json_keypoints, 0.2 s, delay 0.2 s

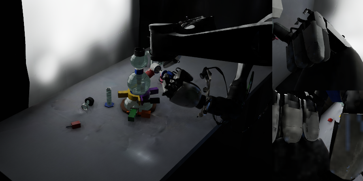R 372 31 144, 95 -18 -24, -28 -84 -47, 15, tips 44 93 67, 45 52 72, 27 74 5, 40 74 -9, 51 73 -27. L 440 -20 152, 3 -25 -97, 99 -11 6, 12, tips 36 -91 66, 35 -52 68, 12 -75 5, 24 -76 -10, 38 -77 -26. Camera -248 942 737, 56 -66 -51, -76 -65 0
{"right": {"points": [257.5, 52.5, 172.1, 376.8, 45.2, 151.8, 367.2, 16.1, 135.6], "thumb": [43.8, 93.5, 66.6], "index": [45.4, 52.0, 71.7], "middle": [26.9, 74.4, 4.5], "ring": [40.3, 74.3, -8.8], "little": [51.3, 72.9, -27.1]}, "left": {"points": [436.8, 9.6, 268.1, 455.9, -22.1, 152.8, 424.4, -18.5, 151.0], "thumb": [36.4, -91.1, 66.2], "index": [34.6, -52.2, 68.2], "middle": [12.3, -74.6, 4.9], "ring": [24.2, -76.4, -9.7], "little": [38.0, -77.5, -25.8]}}

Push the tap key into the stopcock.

{"right": {"points": [264.6, 49.0, 172.5, 381.9, 36.4, 148.5, 376.5, 19.5, 139.2], "thumb": [44.0, 93.6, 66.5], "index": [45.4, 51.8, 71.7], "ring": [40.3, 74.3, -8.9]}, "left": {"points": [439.4, 11.3, 269.6, 456.0, -21.2, 154.4, 428.2, -17.9, 152.9], "index": [34.6, -51.5, 68.5], "little": [37.9, -77.4, -25.9]}}
